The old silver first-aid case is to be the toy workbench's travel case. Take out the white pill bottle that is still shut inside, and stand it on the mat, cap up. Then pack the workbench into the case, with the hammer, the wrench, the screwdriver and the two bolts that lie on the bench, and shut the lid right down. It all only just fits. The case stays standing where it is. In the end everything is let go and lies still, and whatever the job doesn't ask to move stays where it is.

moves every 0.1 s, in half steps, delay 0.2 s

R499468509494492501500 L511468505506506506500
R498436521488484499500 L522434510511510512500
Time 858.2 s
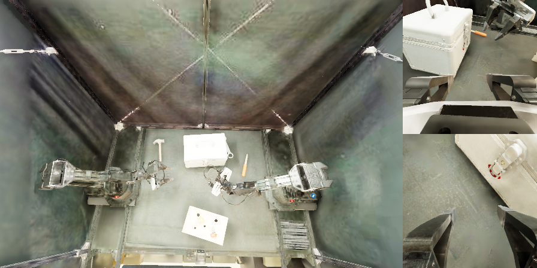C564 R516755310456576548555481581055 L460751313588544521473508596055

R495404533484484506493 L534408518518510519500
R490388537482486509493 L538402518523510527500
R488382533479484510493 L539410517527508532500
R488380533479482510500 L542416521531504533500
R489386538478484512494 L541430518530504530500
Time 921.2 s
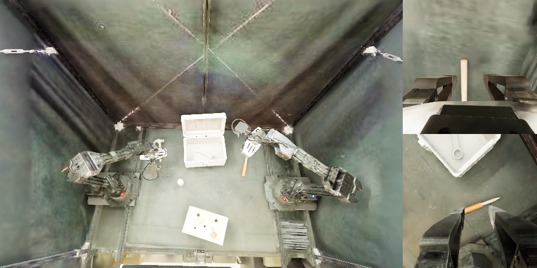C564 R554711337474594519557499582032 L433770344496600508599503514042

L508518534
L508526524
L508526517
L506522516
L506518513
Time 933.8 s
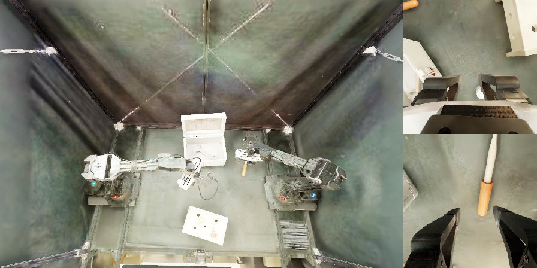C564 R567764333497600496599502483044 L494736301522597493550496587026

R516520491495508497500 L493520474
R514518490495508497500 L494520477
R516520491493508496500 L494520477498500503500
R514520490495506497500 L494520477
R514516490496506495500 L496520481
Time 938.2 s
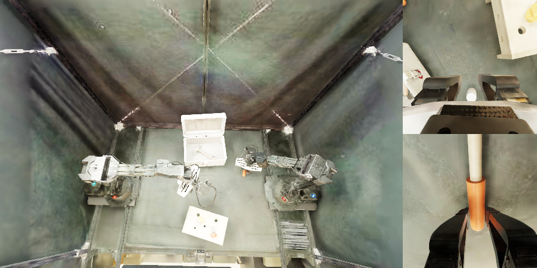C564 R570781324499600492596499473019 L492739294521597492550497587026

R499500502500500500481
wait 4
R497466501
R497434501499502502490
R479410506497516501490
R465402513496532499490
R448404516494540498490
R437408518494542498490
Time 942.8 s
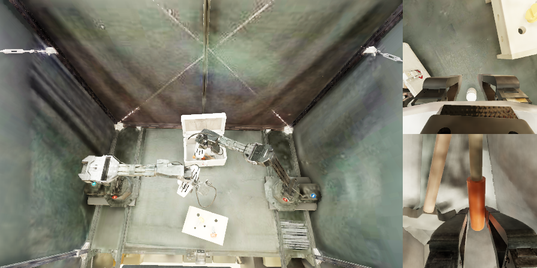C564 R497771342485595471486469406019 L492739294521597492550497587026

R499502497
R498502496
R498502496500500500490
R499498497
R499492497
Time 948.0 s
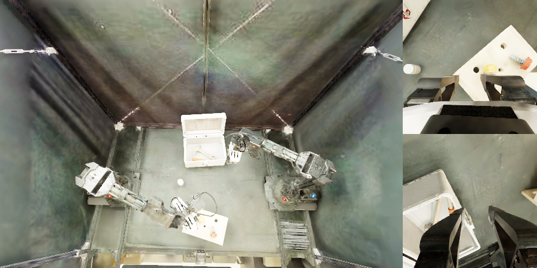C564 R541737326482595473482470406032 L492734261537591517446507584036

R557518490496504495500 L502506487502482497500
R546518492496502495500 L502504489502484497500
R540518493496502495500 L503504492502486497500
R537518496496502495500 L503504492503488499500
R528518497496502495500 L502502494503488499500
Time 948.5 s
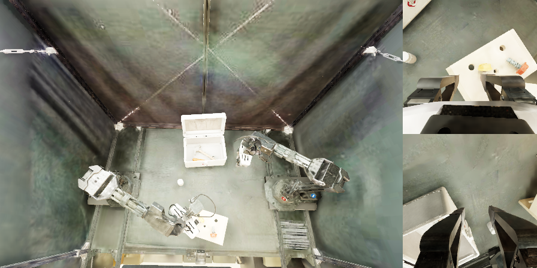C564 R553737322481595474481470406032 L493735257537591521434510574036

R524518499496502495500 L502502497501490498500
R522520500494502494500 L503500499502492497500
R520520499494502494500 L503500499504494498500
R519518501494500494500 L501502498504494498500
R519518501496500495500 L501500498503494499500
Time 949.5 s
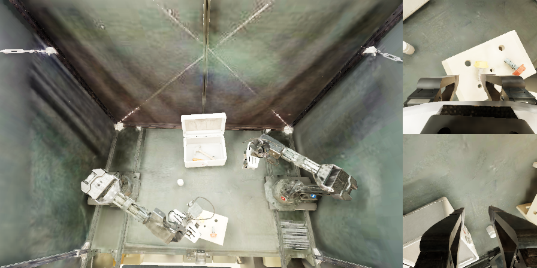C564 R560737319481595474480470406032 L493736254535590524427511567036

R503518507494502494500 L502498504
R502516504496500495500
R501510503
R502506501
hold
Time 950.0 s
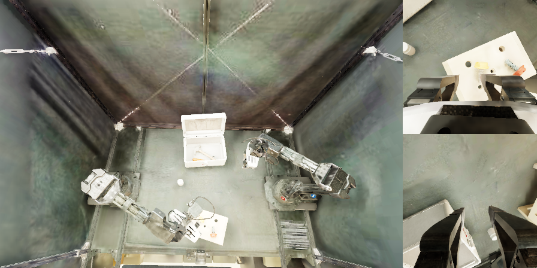C564 R561739320482595473479469407032 L493736254536590525426510567036

hold
hold
L514514486
L527526475
L532528471499498497500
L521518476
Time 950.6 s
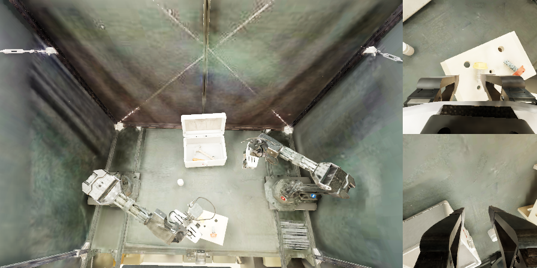C564 R561739320483595472479469407032 L495737253535590526426510567036

L509518487
L504522491
L503526495
L499526497
L496526499
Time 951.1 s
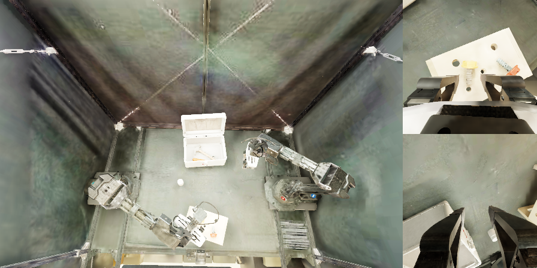C564 R561739320483595472479469407032 L499742250537589525426512566036

L496524499
L496522499
L496524499
L493518500
L493514500
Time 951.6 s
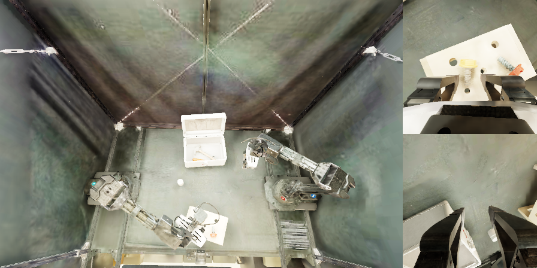C564 R561739320483595472479469407032 L499746249537589525426512566036

L493508500
L494508501
L494508501
L494506501
L494504501
L496502499
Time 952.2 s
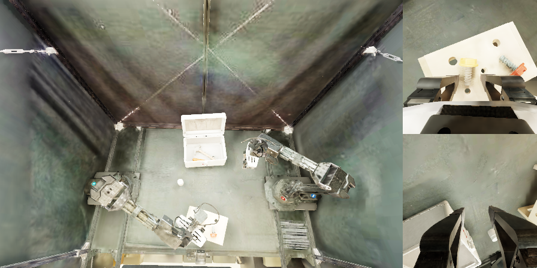C564 R561739320483595472480469407032 L499747249537589526426512566036

hold
hold
hold
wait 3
L500498500500500500464
L500498500500500500464
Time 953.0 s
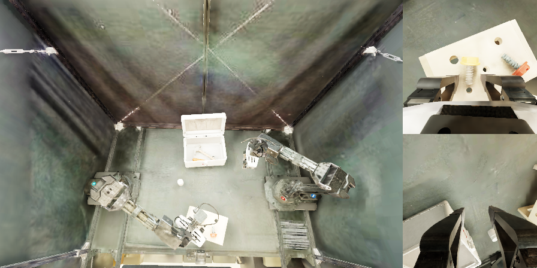C564 R561739320483595472480469407032 L499748249536590526426511566036

L500498500500500500478
L500500500500500500490
L500500500500500500490
L500500500500500500490
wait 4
L499470509
L498440518499498502490
L497442544500494500490
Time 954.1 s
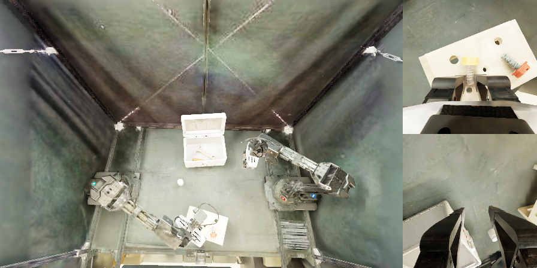C564 R561739320483595472480469407032 L498748249536590526426511566011

L498460568499490497490
L499480588499488497490
L499490567500492500490
L496494567500492500490
L493496572500492500490
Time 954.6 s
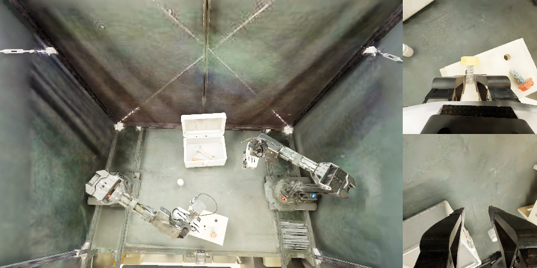C564 R561739320483595472480469407032 L497741260534590528422510562011

L492496584500490500490
L496496567500492500490
L494496566501492498490
L493498572501492498490
L492498584502490501490
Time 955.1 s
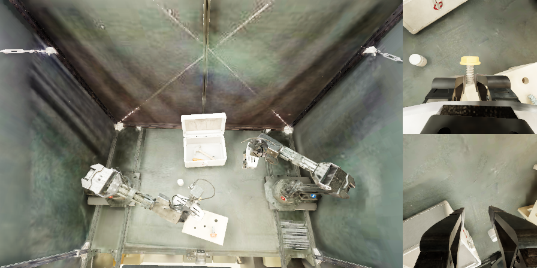C564 R561739320483595472480469407032 L495741274532590530418510557011

L495498569502492501490
L498498568502492501490
L498500571500492500490
L498500585500490500490
L499500567500490500490
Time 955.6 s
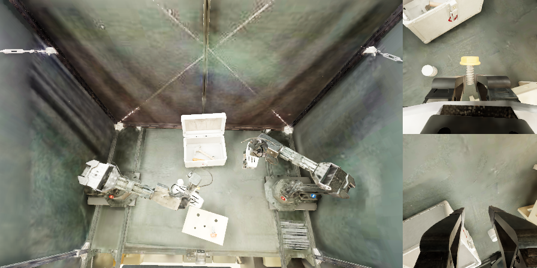C564 R561739320483595472480469407032 L493740288530590533415509552011

L503500567502492501490
L507500569502492501490
L511500584500490500490
L509500566500490500490
L517500564500492500490
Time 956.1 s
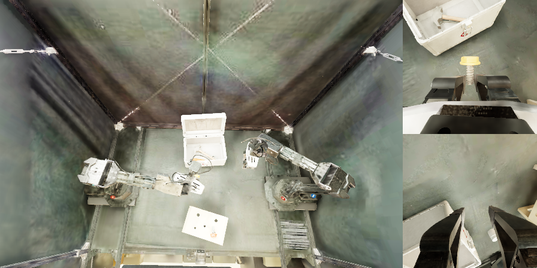C564 R561739320483595472480469407032 L493740303527590535412509546011

L525502567502492501490
L530502580500490500490
L523502563500492500490
L527502561500492500490
L535502567502492501490
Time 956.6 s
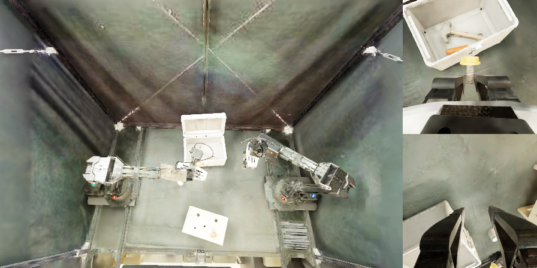C564 R561739320483595472480469407032 L496740317524590537408508539011

L539502579502490501490
L528500562501490498490
L528500562500490500490
L537500568500490500490
L542500578500490500490
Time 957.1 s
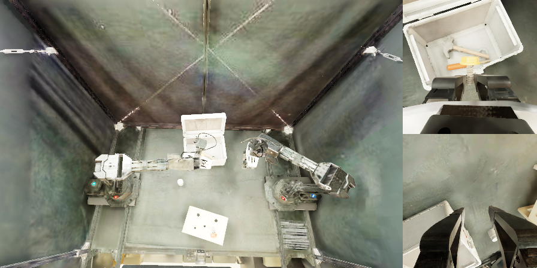C564 R561739320483595472480469407032 L501740329522589539406508533011

L528500562500492500490
L528498562501492498490
L535496567501492498490
L542496578503490499490
L527496564501490498490
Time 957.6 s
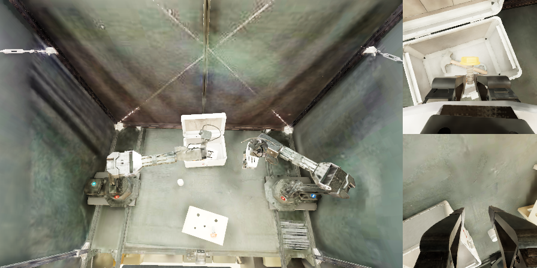C564 R561739320483595472480469407032 L509740342519589541404508527011

L527510561501490498490
L531524562501490498490
L532530564500490500490
L518548548500492500490
L510562528501494498490
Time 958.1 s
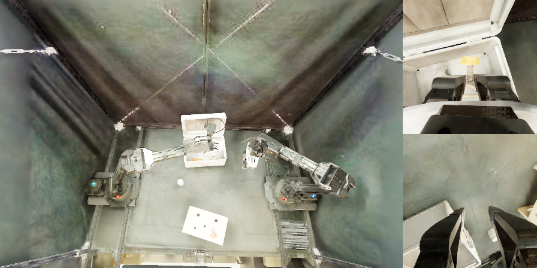C564 R561739320483595472480469407032 L515742353516589542402508520011

L506576513501494498490
L502556508
L500560507
L500568507
L498576506
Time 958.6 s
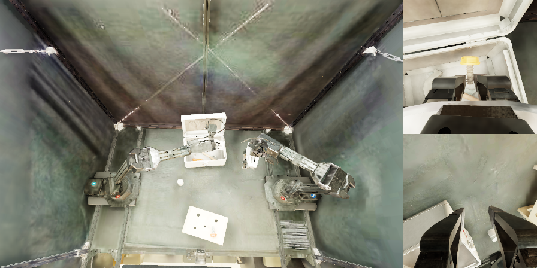C564 R561739320483595472480469407032 L518756359514589543402508515011

L499564504
L498552503
L499544504
L498536506
L498530506
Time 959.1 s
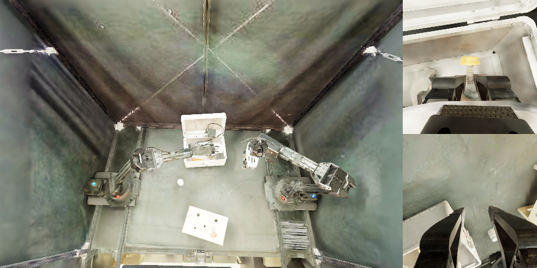C564 R561739320483595472480469407032 L518768359514589543402508515011

L497526505
L497522505
L498520506
L498520506
L497520505
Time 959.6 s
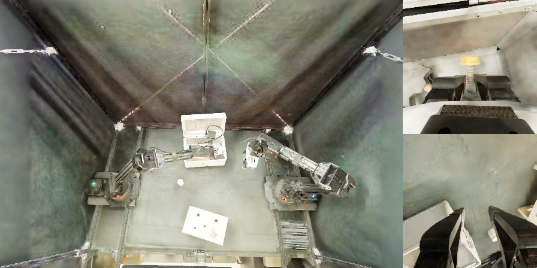C564 R561739320483595472480469407032 L518774359514589543402508515011

L497516505
L498510506
L498506506
L498504506
L498502506
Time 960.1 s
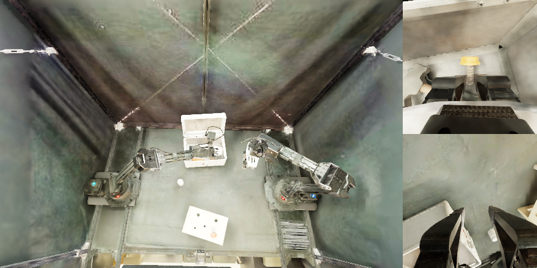C564 R561739320483595472480469407032 L518777359514589543402508516011

L498502506
L498502503
L499502504
L498502503
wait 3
L498500503499498502516
L498500503500498500516
L499460502500498500512
L503420499
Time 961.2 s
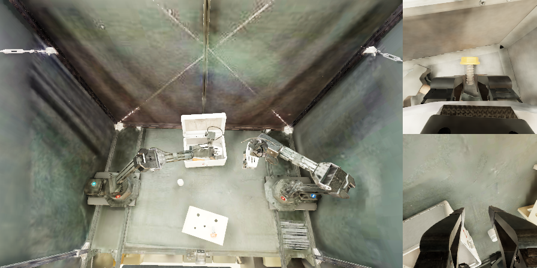C564 R561739320483595472480469407032 L517778359514589543402508515013

L504374501
L512342501
L509332497494500494500
L507332493489500495500
L505374467484498494505
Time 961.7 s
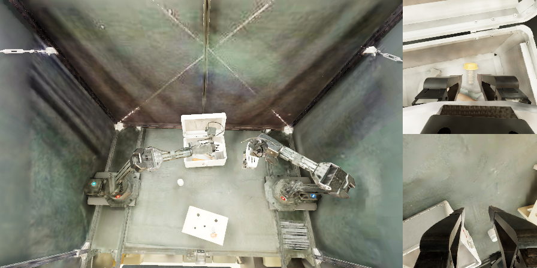C564 R561739320483595472480469407032 L517761359511590542401505514025

L504414440484498494505
L504442418483500496500
L508454433489502495500
L510462427490502493500
L509468422487500494500
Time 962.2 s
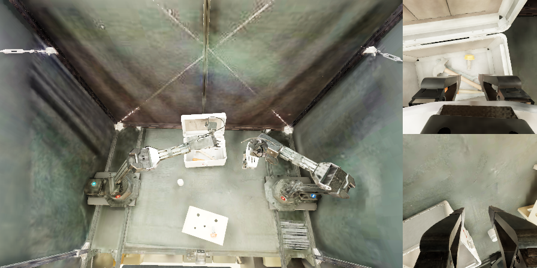C564 R561739320483595472480469407032 L516745352509594532401506510029

L506474408484500494500
L503480423488502497500
L502480422488500497506
L500480418487500498506
L500480403484500499500
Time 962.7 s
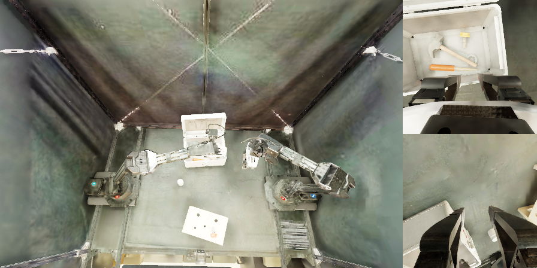C564 R561739320483595472480469407032 L517742337511597524401509508030

L500480421488502497500
L500480421488502497500
L500480418485500497500
L500482406484500499500
L500482421487502498500
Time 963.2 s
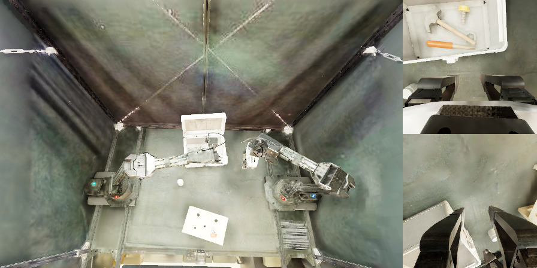C564 R561739320483595472480469407032 L518741322511598514401510506034

L500482421488502497500
L498482417485500497500
L497480407485500497500
L497482421487502498500
L497482421487502498500
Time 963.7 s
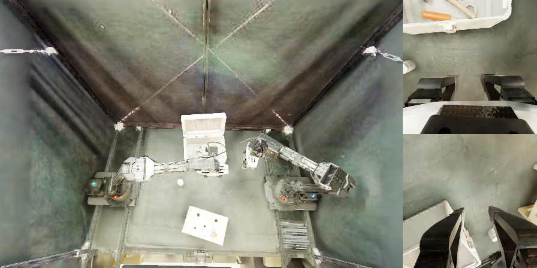C564 R561739320483595472480469407032 L518741307511599504401510503034

L498482417485500497500
L497482407482500498500
L496482420487502498500
L496482420487502498500
L496482416485500497500
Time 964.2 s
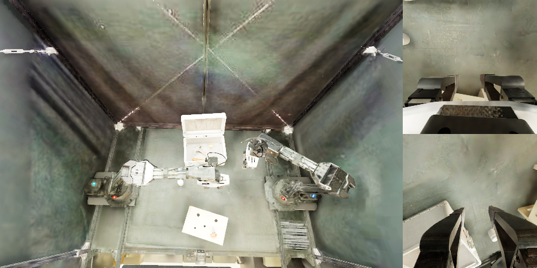C564 R561739320483595472480469407032 L518740293511599495401511500034

L497480404482500498500
L498482420485502497500
L498482420485502497500
L501482416485500497500
L501482412483500496500
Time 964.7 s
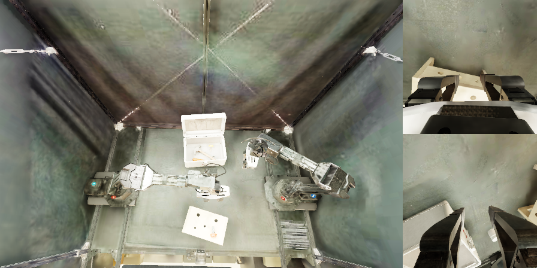C564 R561739320483595472480469407032 L517740277510598486401510498034

L498488420487502498500
L501490431488502499500
L502492443489502498500
L500494450491502499500
L500494457491502499500
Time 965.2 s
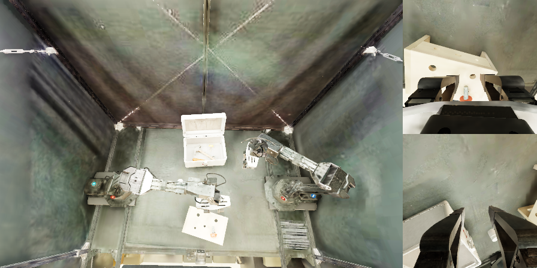C564 R561739320483595472480469407032 L518738262512597477401511495034

L498496460493502500500
L499496466493502500500
L501496467
L501496467
L498496467496502499500
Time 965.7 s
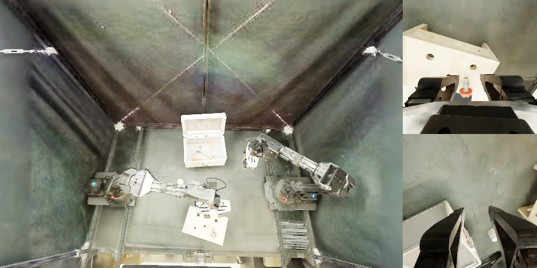C564 R561739320483595472480469407032 L518738257512596473401511495034

L498494470
L497496476
L498496482
L498496484
L498496484
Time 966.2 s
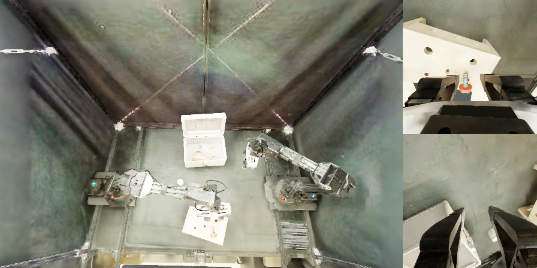C564 R561739320483595472480469407032 L518737254512595472401511494034

L498496484
L497498486
L498498492
hold
hold
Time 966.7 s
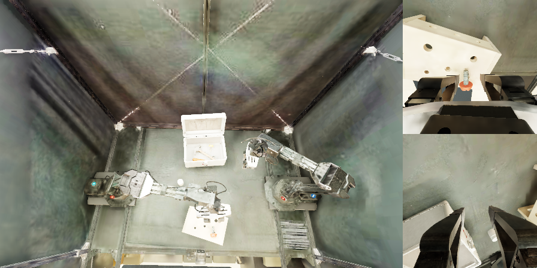C564 R561739320483595472480469407032 L518737252512595471401511495034

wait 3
L500514478
L497522462
L493528452
L493522464
L494530484
